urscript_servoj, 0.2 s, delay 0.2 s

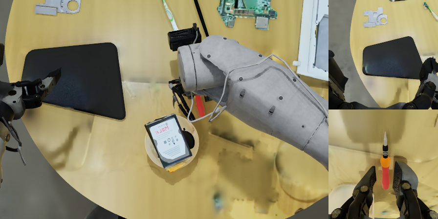R joints -17 -71 -2 -69 -5 41 67, 437 -85 18, 0 1 -100, 20 -98 -1, 28. L joints 89 -59 -82 -127 63 16 -57, 452 246 210, 80 -12 -59, -15 -99 -1, 120. Camera 292 -8 851, 12 0 -99, 0 -100 0
servoj([-0.2964, -1.2393, -0.0426, -1.1967, -0.0906, 0.7155, 1.1770]) # right
rq_move(195) # right
servoj([1.5488, -1.0221, -1.4358, -2.2251, 1.0997, 0.2797, -0.9987]) # left
rq_move(0) # left

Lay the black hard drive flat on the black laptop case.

servoj([-0.2285, -1.1619, -0.0412, -1.3146, -0.0889, 0.7510, 1.2437]) # right
rq_move(193) # right
servoj([1.5389, -0.9770, -1.4389, -2.2198, 1.0316, 0.1709, -1.0089]) # left
